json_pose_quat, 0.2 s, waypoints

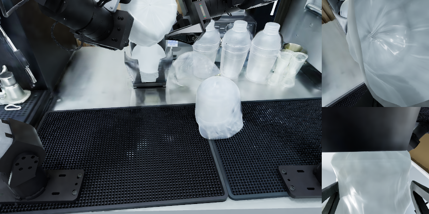R 259 36 271, -34 94 -9, -67 -30 -68, 97. L 213 122 232, 69 -34 -63, -45 -89 -2, 0. Camera -237 51 427, 76 -1 -65, -2 -100 0
{"right": {"position": [0.259, 0.036, 0.271], "rotation": [0.564, -0.716, 0.176, 0.373], "gripper": 0.097}, "left": {"position": [0.213, 0.122, 0.232], "rotation": [0.091, 0.878, -0.214, 0.418], "gripper": 0.000}}

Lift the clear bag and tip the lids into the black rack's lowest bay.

{"right": {"position": [0.255, 0.038, 0.255], "rotation": [0.546, -0.717, 0.194, 0.388], "gripper": 0.095}, "left": {"position": [0.213, 0.122, 0.236], "rotation": [0.101, 0.873, -0.209, 0.428]}}
